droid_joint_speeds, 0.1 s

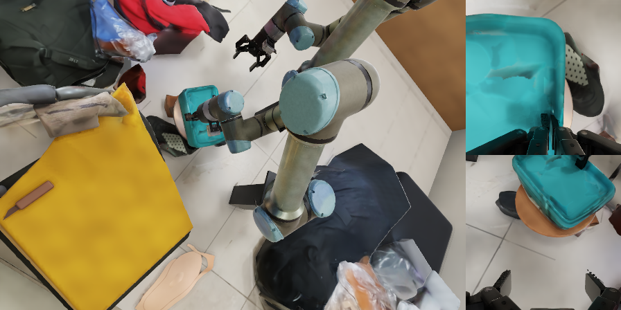R joints 23 -68 151 -151 -72 -342, 277 -297 248, 15 46 -88, 99 -1 16, 87. L joints 42 -49 139 -187 -87 8, 383 -5 190, 12 -4 -99, 82 57 8, 5. Camera 603 389 1247, -36 -27 -89, -86 -28 43

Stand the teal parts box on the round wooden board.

[0.00, 0.00, 0.00, 0.00, 0.00, 0.00, 0.00, 0.00, 0.03, -0.01, -0.02, 0.00, 0.00, 0.95]
